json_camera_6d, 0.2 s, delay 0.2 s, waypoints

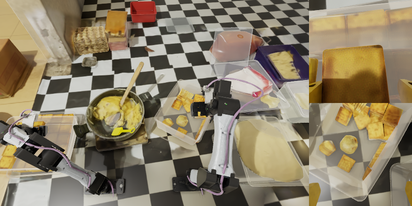R 242 35 774, -1 10 100, 100 -3 2, 94. L -670 146 921, -13 -8 99, 99 5 14, 75. Camera 967, 1 -55 -83
{"right": {"position": [0.242, 0.035, 0.774], "rotation": [-0.027, -0.995, 0.096, 1.000, -0.026, 0.015], "gripper": 0.094}, "left": {"position": [-0.670, 0.146, 0.921], "rotation": [0.061, -0.995, -0.073, 0.989, 0.050, 0.138], "gripper": 0.075}}

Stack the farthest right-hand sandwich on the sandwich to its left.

{"right": {"position": [0.242, 0.035, 0.774], "rotation": [-0.027, -0.995, 0.096, 1.000, -0.026, 0.015], "gripper": 0.094}, "left": {"position": [-0.669, 0.145, 0.920], "rotation": [0.060, -0.995, -0.080, 0.988, 0.048, 0.144], "gripper": 0.074}}
